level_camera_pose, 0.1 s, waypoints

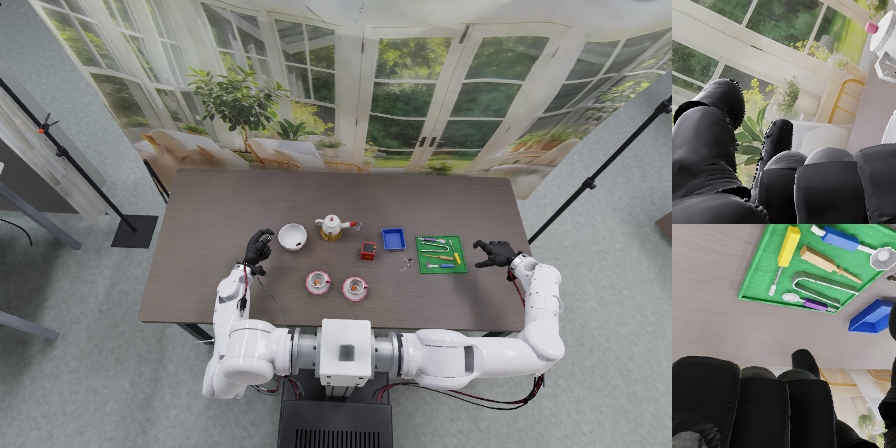R 566 1256 572, -71 70 2, -6 -3 -100, 58, tips -7 -105 202, 1 -182 199, -3 -123 118, 10 -123 107, 24 -121 99. L -219 1217 633, 63 -63 46, 9 64 76, 29, tips -23 121 197, -21 159 195, -28 122 116, -12 121 111, 6 120 103. Camera 1408, 2 87 49, 100 -2 0
R641814393429570502494497400058t500500500i500500500m500500500r500500500l500500500 L445804408563437546509564576029t500500500i500500500m500500500r500500500l500500500

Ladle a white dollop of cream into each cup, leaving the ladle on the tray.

done
